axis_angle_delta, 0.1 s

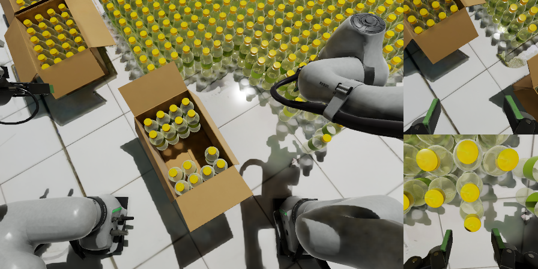R 419 -380 208, 0 -1 -100, -87 -50 0, 59. L 349 446 403, 48 1 -88, 1 -100 0, 91. Camera 59 -45 929, 28 4 -96, 1 -100 -4

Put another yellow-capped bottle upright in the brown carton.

right position: 0.1 0.0 -2.4; rotation: 0.19 0.66 0.73 0.2; gripper: 6.0
